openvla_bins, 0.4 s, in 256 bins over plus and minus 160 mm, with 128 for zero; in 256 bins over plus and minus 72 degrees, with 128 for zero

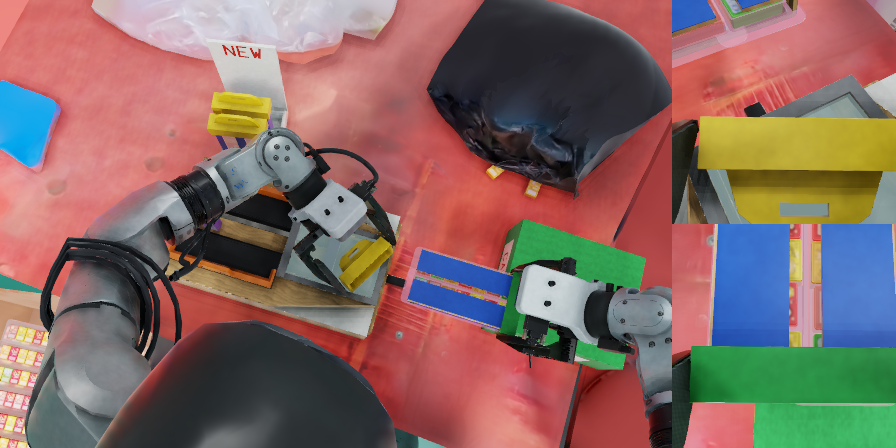R 209 95 653, -55 3 83, 30 -93 23, 73. L 34 46 681, 60 74 29, -73 66 -18, 80. Camera 788, 0 -25 -97

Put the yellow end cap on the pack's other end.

128 128 128 128 128 128 198 129 129 129 128 128 128 252
